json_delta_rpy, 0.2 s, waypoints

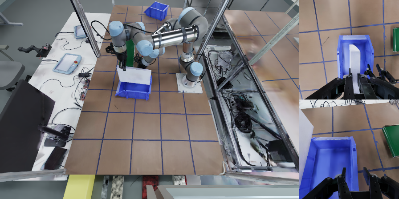R 547 390 157, 49 -5 -87, -8 -100 1, 45. L 615 501 335, 0 0 -100, -8 -100 0, 13. Camera 446 1133 1019, -3 -48 -88, -100 -1 4

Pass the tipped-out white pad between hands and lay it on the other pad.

{"right": {"position": {"x": 0.9, "y": -0.1, "z": 11.1}, "rotation": {"roll": 0.6, "pitch": -0.4, "yaw": 0.0}}, "left": {"position": {"x": 0.3, "y": 0.2, "z": 0.2}, "grip": 0.00}}
